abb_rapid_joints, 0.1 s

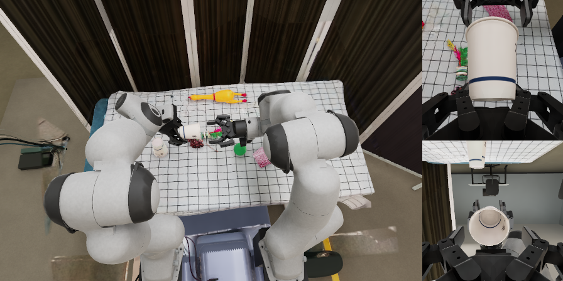R joints 26 15 -22 -140 93 87 -18, 422 36 236, -7 100 -3, -100 -7 1, 85. L joints 1 -12 -1 -149 -48 129 75, 424 143 214, 4 -57 -82, -100 -6 -1, 49. Camera -145 27 1184, 49 0 -87, -3 -100 -2
T_ROB_R: MoveAbsJ [25.6,15.0,-21.5,-139.7,92.6,87.3,-18.1], vmax, fine, tool0;
T_ROB_R: g_MoveTo 84.9;
T_ROB_L: MoveAbsJ [1.1,-11.9,-1.4,-148.7,-47.9,128.8,75.1], vmax, fine, tool0;
T_ROB_L: g_MoveTo 49.3;

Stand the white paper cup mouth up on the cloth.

T_ROB_R: MoveAbsJ [26.1,16.9,-20.2,-138.7,95.0,86.5,-19.4], vmax, fine, tool0;
T_ROB_L: MoveAbsJ [0.4,-11.6,-0.5,-149.4,-48.1,129.1,75.2], vmax, fine, tool0;
T_ROB_L: g_MoveTo 49.0;
